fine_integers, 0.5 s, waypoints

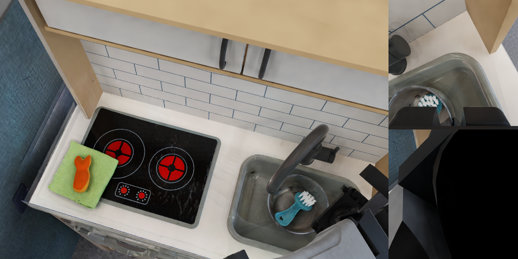R 385 -346 51, 54 3 -84, -36 -90 -26, 4. Camera 159 -163 823, 40 12 -91, 29 -96 0
38495,-34626,5051,-28007,6373,-8045,424

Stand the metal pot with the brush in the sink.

38245,-34077,3497,-27968,6321,-7657,0
